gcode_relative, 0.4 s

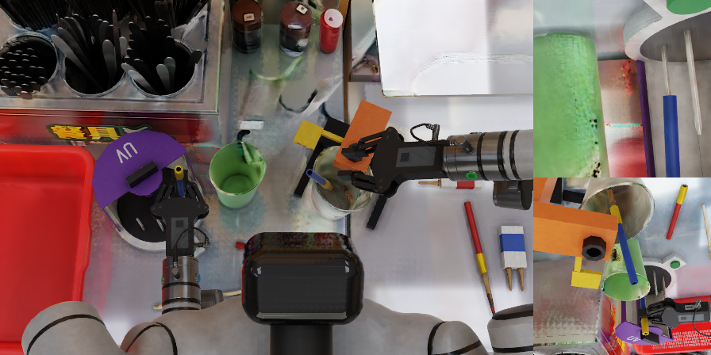R 261 -76 337, 16 80 -57, -98 20 0, 25. L 310 175 145, 100 5 -7, -4 100 7, 11. Camera -62 38 1220, 33 0 -95, -1 -100 0

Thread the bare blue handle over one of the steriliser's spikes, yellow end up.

T1 G91 G1 X0.0 Y0.0 Z0.0 A0.0 B0.0 C0.0 S25.8
T2 G91 G1 X-0.6 Y0.1 Z-1.1 A-0.1 B0.2 C0.2 S0.0
